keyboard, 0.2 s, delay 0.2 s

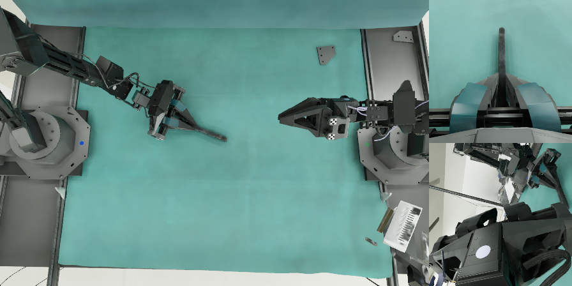R 152 571 177, -100 4 -1, 3 82 58, 14. L -63 766 215, 80 51 -32, -36 -2 -93, 7. Camera 784, 0 98 21, 100 0 0

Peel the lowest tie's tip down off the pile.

R> a4 f4 w2 k4 x1 L> a1 r12 x7
